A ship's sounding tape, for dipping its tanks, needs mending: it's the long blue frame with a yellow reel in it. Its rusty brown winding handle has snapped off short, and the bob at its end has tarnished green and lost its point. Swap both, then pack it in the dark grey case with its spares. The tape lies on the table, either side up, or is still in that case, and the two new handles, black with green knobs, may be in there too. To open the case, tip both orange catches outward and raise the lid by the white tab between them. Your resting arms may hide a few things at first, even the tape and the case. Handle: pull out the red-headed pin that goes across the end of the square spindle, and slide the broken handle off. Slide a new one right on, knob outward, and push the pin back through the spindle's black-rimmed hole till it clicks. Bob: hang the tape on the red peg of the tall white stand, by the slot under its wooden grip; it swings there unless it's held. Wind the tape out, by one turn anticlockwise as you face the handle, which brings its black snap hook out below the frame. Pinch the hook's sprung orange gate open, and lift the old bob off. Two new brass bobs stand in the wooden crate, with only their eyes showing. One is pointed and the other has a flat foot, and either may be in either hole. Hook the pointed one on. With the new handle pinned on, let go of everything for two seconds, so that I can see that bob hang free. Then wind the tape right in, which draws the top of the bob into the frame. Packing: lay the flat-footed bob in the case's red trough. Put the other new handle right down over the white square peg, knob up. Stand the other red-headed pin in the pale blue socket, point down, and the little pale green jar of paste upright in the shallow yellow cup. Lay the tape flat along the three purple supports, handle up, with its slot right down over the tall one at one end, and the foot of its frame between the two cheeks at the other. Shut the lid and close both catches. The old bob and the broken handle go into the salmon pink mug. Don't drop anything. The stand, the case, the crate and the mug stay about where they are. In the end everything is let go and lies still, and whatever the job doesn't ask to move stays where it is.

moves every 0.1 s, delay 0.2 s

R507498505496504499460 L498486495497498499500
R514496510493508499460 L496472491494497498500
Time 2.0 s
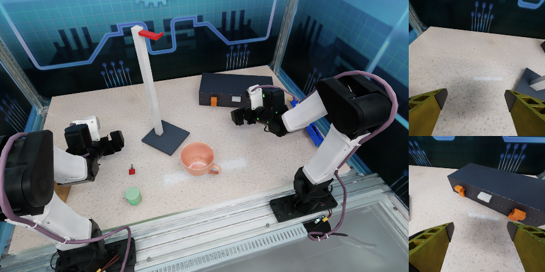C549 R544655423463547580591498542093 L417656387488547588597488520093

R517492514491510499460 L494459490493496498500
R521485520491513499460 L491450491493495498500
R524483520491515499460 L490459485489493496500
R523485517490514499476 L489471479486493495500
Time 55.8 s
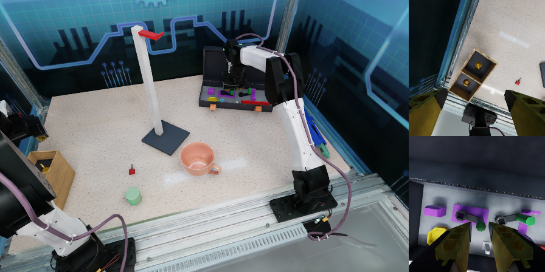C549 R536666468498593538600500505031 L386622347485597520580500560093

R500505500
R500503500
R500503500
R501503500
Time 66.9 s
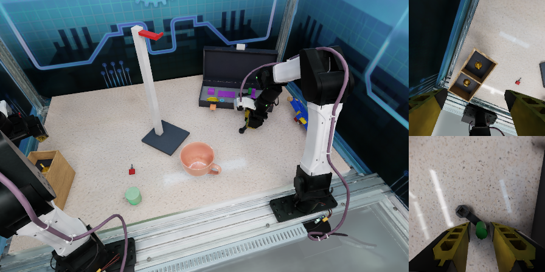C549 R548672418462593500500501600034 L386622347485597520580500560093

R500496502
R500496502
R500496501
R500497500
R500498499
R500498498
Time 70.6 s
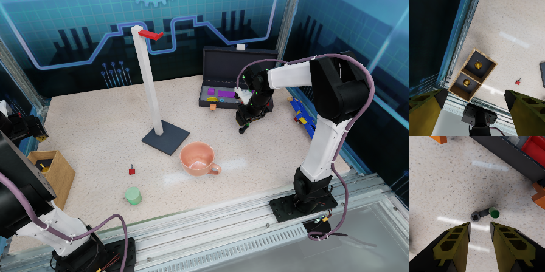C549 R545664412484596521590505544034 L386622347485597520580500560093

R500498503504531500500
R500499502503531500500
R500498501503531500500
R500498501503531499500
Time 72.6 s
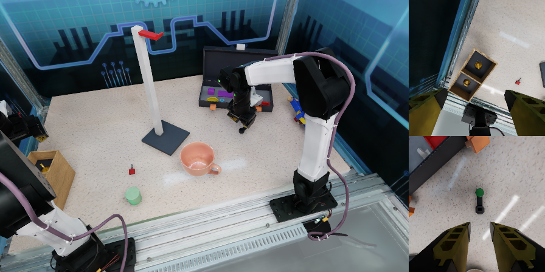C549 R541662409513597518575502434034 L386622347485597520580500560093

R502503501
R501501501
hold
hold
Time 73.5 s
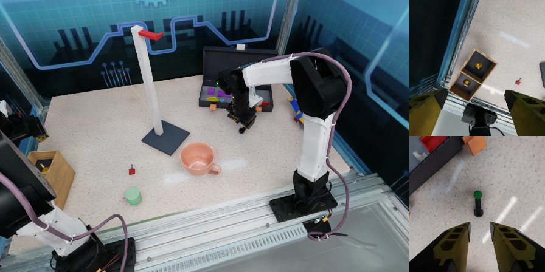C549 R542663409517597519574500433036 L386622347485597520580500560093

R501517505500498502500
R502518504500497502500
R503518503500497502500
R503517503499497502500
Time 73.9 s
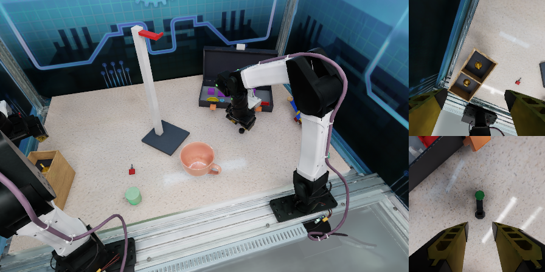C549 R541666410518597519575499434042 L386622347485597520580500560093

R504516504
R503514504
R504515503
R504515502
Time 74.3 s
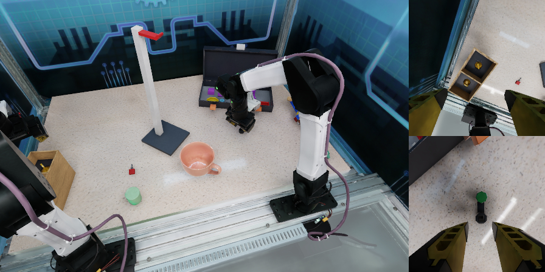C549 R542669410517597519576499434042 L386622347485597520580500560093

R504515502
R503512501
R502509501
R502507500
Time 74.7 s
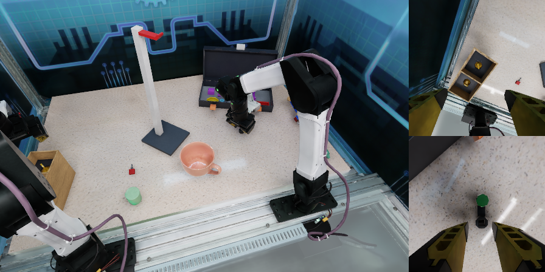C549 R542672411517597519576499435042 L386622347485597520580500560093

R503507500
R503507499
R503507499
R502506499
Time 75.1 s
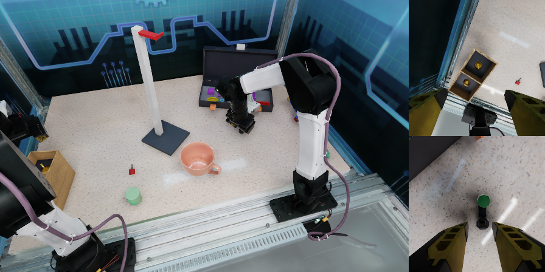C549 R542672411517597520576500435042 L386622347485597520580500560093

R500503500
hold
hold
hold
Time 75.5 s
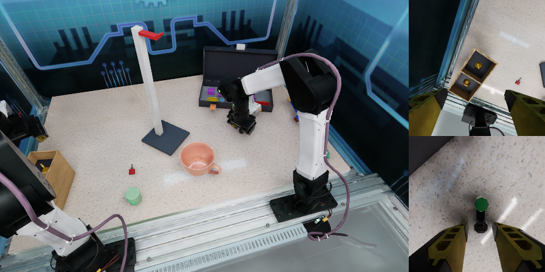C549 R543674411516597519576500436042 L386622347485597520580500560093

hold
hold
R501500500500501499460
R500500500500501499460
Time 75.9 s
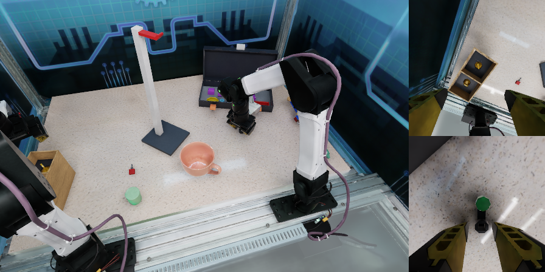C549 R543674411515597519577500436042 L386622347485597520580500560093

R500500500500501500479
R501500500500501500479
R501500500500501499479
R500500500
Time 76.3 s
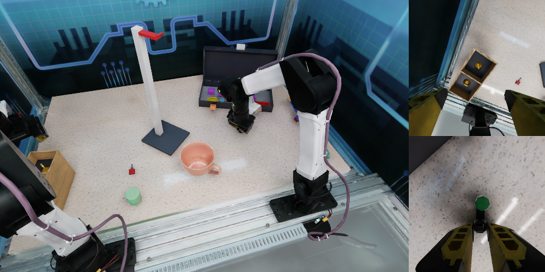C549 R543674411515597519577500436022 L386622347485597520580500560093

R500500500
R501500500
R500500500
R501489499
R501478499
R502468500500499499490
R503459502501497500490
R510455505502489501490
R518452507503482501490
R522451509503476501490
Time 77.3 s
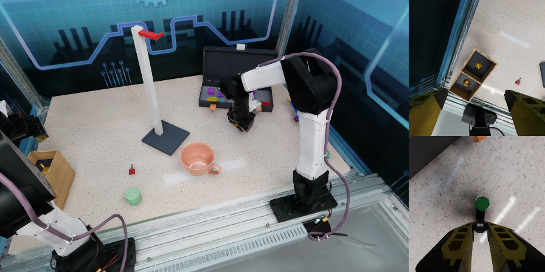C549 R543670411516597516577498436022 L386622347485597520580500560093

R520454510502472501490
R515460509501469501490
R510464511502467502490
R507465512502466503490
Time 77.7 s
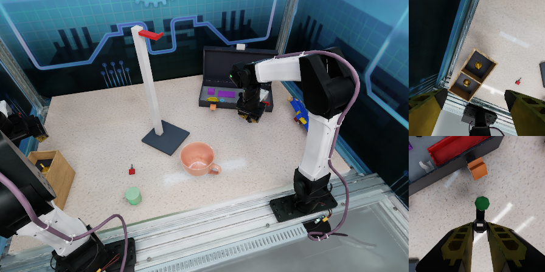C549 R551661414514597520587498450022 L386622347485597520580500560093

R505464514503466503490
R502464516504466503490
R501465516505466504490
R499467515505466504490
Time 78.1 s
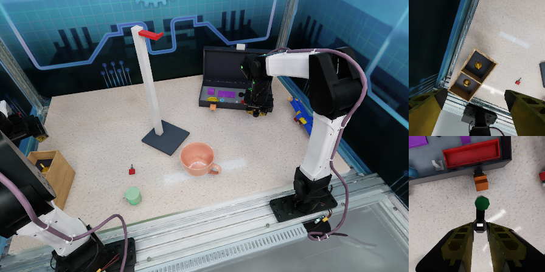C549 R556656417509598520597496475022 L386622347485597520580500560093

R499468515505466504490
R496470517505466504490
R495473517504466504490
R493478517504466503490
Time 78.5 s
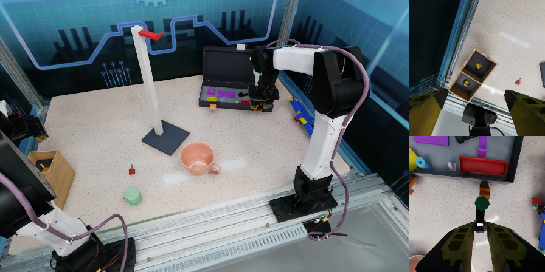C549 R558652422502598522600497503022 L386622347485597520580500560093

R493484517502466503490
R491489516501466502490
R490489517502466503490
R488489517502467503490
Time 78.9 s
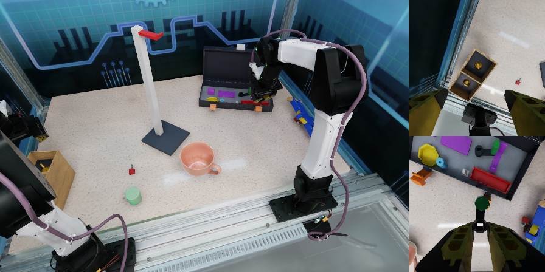C549 R558648427495597523595498530022 L386622347485597520580500560093

R488489517502467504490
R486491518503467504490
R486492517502467504490
R483494517502467504490
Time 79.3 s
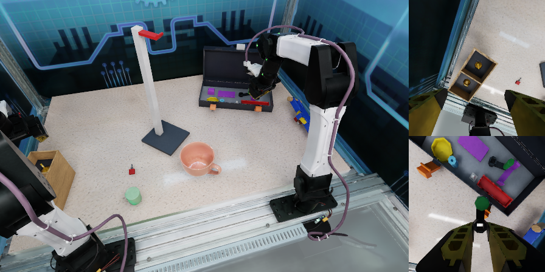C549 R557648433489598519583498555022 L386622347485597520580500560093

R482495518502467504490
R480497517502467504490
R479498516501467504490
R476501516501467504490
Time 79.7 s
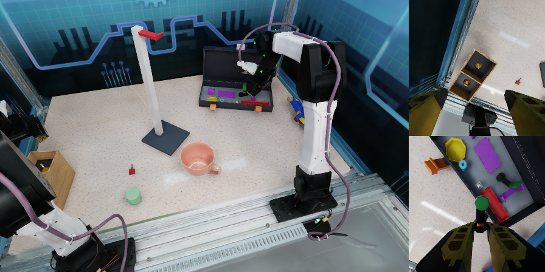C549 R554650439484598516564498576022 L386622347485597520580500560093

R472503515501467505490
R471505513500469505490
R471505510500471505490
R470504506500475505490
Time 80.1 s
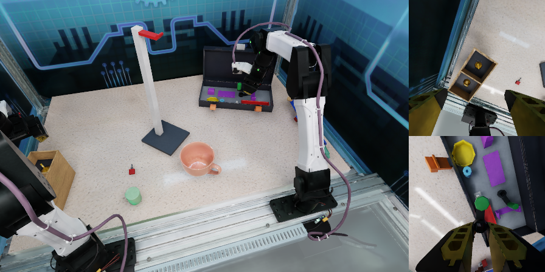C549 R550654447481598511542498591022 L386622347485597520580500560093

R471502502499477505490
R476502500499482505490
R481502498499487505490
R485502494499490505490
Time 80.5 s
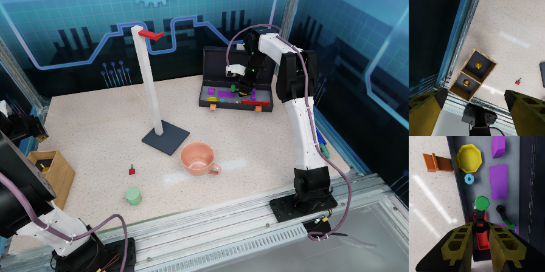C549 R545658452479598507523498597022 L386622347485597520580500560093

R486501494499492505490
R486502495500493505490
R486505495500494505490
R486507496500495505490
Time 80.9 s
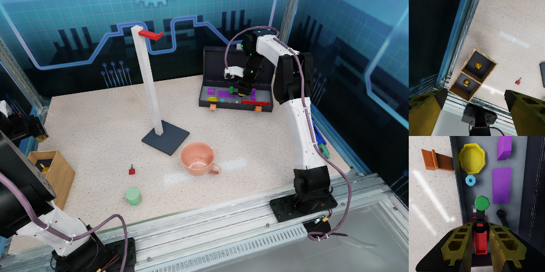C549 R544660453479598506518498598022 L386622347485597520580500560093

R485503499501495506490
R485498502503495506490
R484496502503495506490
R485497500502495506490
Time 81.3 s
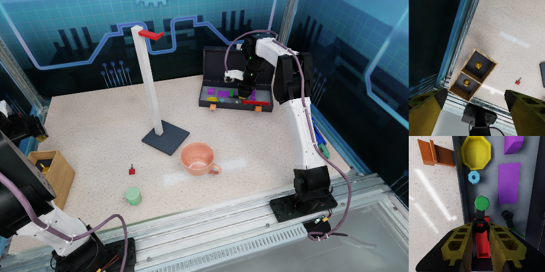C549 R545663451480598503517501598022 L386622347485597520580500560093

R485496500502495506490
R485496500502495506490
R487495500502496505490
R491495500502497504490
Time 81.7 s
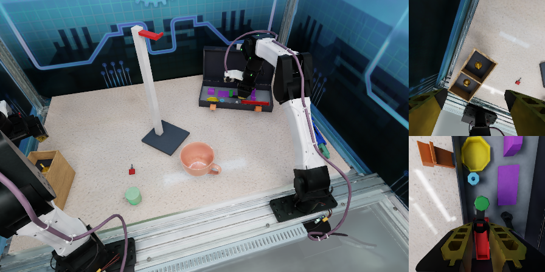C549 R544664451478598503516500599022 L386622347485597520580500560093

R495495500
R499494501
R500492502
R501492502
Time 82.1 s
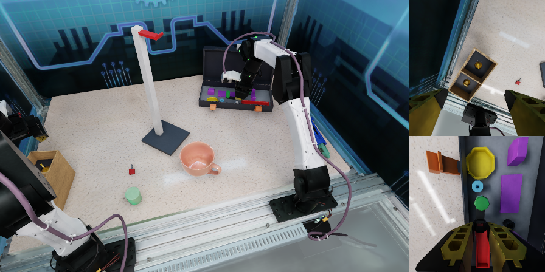C549 R541665451475597503513501599022 L386622347485597520580500560093

R501492502
R501492502
R501492502
R501493501
R501493501
R501495501
hold
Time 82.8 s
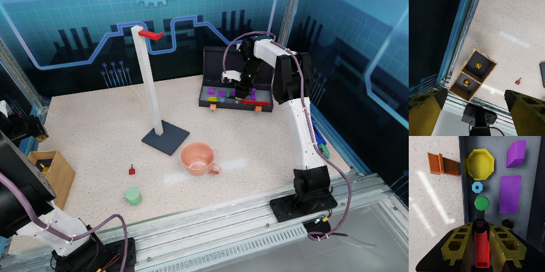C549 R541663451474597503513500599022 L386622347485597520580500560093

R501502500
R501503500
R501503500
R501503500
R501503500
R501503500
R501503500
R501503500
R501503500
R502505500
R502507500498499500490
R502509500498498500490
R501511499498497501490
R500514499498496501490
R499516499497495501490
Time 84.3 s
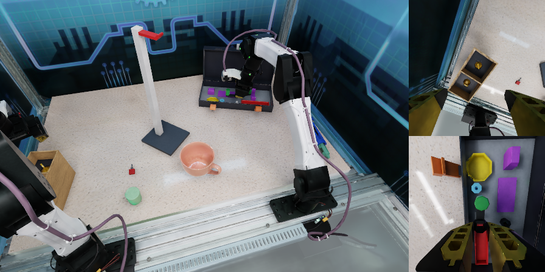C549 R541662451474596505512498599022 L386622347485597520580500560093

R499516499497496501490
R500516499497497501490
R500514499497498501490
R500514499497498501490
